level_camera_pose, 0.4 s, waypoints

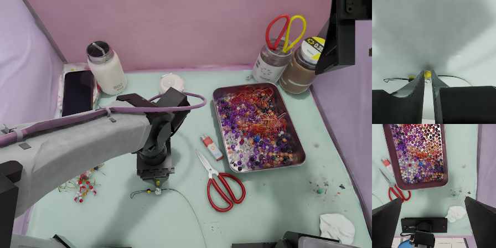R 249 249 229, -2 87 49, 100 0 4, 87. L -60 550 125, -1 100 -1, 100 1 7, 9. Camera 567, 2 89 45, 100 -2 0
R562562307498587549600500504087 L485638281499600499600501507009

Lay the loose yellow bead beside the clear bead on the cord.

L485638282500600499600500507024
